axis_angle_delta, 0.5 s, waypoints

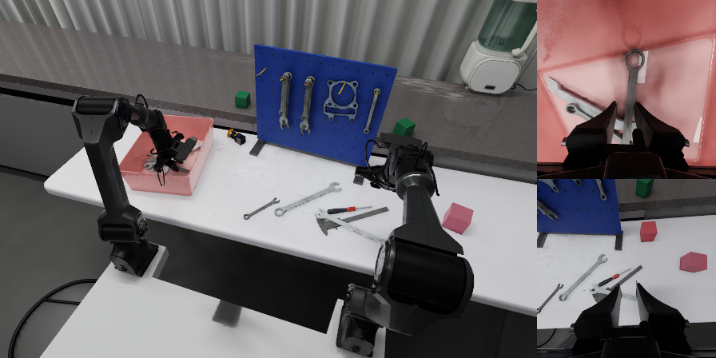R 300 -289 202, 58 1 -82, 1 -100 -1, 23. L 347 375 27, 21 -6 -98, -98 5 -21, 28. Camera -303 -180 765, 66 22 -72, 32 -95 0

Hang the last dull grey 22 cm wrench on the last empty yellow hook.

right position: 0.0 0.0 0.0; rotation: -0.24 0.77 0.59 0.4; gripper: 2.3
left position: -0.4 -0.2 -0.5; rotation: -0.04 0.54 -0.84 1.1; gripper: 2.7
